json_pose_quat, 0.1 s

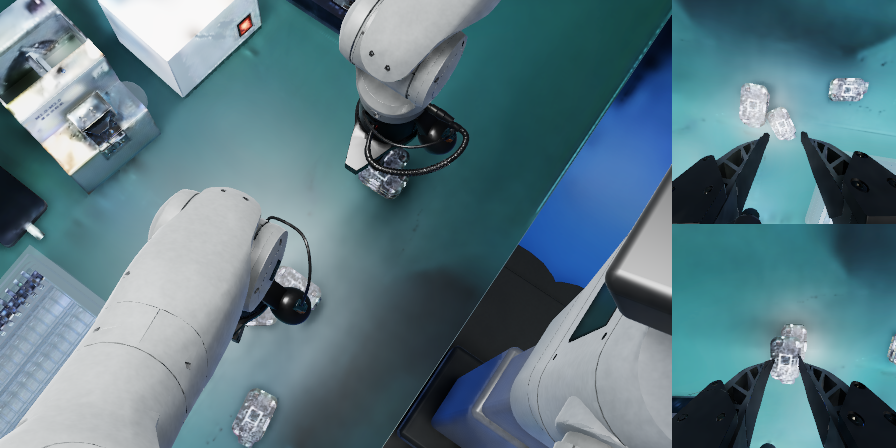R 315 -124 56, 0 0 -100, 1 100 0, 36. L 335 128 65, 1 1 -100, -19 98 1, 47. Camera 161 199 947, 16 -23 -96, -82 -58 0
{"right": {"position": [0.315, -0.124, 0.056], "rotation": [0.002, 0.003, 1.000, 0.001], "gripper": 0.036}, "left": {"position": [0.335, 0.128, 0.065], "rotation": [0.008, -0.093, 0.996, 0.003], "gripper": 0.047}}

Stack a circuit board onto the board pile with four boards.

{"right": {"position": [0.306, -0.112, 0.046], "rotation": [-0.001, 0.000, 1.000, 0.000], "gripper": 0.025}, "left": {"position": [0.337, 0.127, 0.061], "rotation": [0.014, -0.200, 0.980, 0.004]}}
